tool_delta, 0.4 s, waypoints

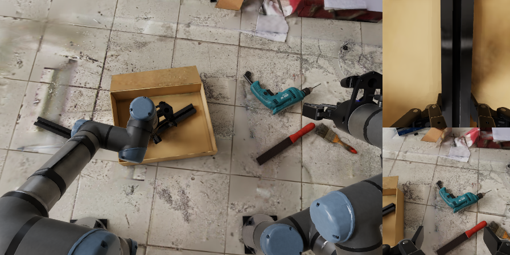R 386 642 232, -1 87 50, 100 0 2, 88. L -102 1047 248, 0 100 0, 54 0 -84, 41. Camera 1069, 6 97 25, 100 -6 0

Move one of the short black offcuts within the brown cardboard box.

L500500489500501499460
